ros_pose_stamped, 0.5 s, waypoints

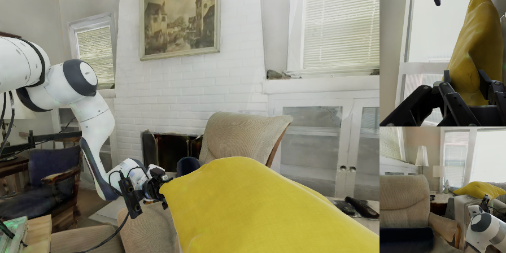R 449 58 270, 4 -92 39, 19 -37 -91, 40. Camera 204 -437 532, 52 84 -14, 85 -53 -1
pose: {position: {x: 0.4489, y: 0.0582, z: 0.2703}, orientation: {x: 0.037, y: 0.552, z: -0.828, w: 0.091}}
gripper: {position: 0.0402}

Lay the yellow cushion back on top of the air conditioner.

pose: {position: {x: 0.4485, y: 0.0580, z: 0.2698}, orientation: {x: 0.035, y: 0.553, z: -0.828, w: 0.093}}
gripper: {position: 0.0880}
